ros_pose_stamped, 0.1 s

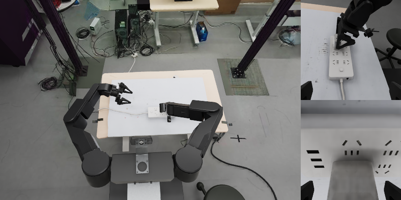R 480 -186 61, 38 0 -93, 1 100 0, 78. L 490 81 234, -17 -90 -40, -98 11 17, 85. Camera -133 -23 1326, 48 -3 -88, -5 -100 1
right_pose: {position: {x: 0.4804, y: -0.1862, z: 0.0609}, orientation: {x: 0.004, y: 0.981, z: 0.001, w: 0.193}}
right_gripper: {position: 0.0777}
left_pose: {position: {x: 0.4898, y: 0.0811, z: 0.2336}, orientation: {x: 0.589, y: -0.592, z: 0.310, w: 0.454}}
left_gripper: {position: 0.0845}

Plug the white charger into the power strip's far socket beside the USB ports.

right_pose: {position: {x: 0.4823, y: -0.1839, z: 0.0660}, orientation: {x: 0.003, y: 0.981, z: 0.003, w: 0.195}}
right_gripper: {position: 0.0780}
left_pose: {position: {x: 0.4900, y: 0.0812, z: 0.2336}, orientation: {x: 0.589, y: -0.592, z: 0.310, w: 0.454}}
left_gripper: {position: 0.0849}
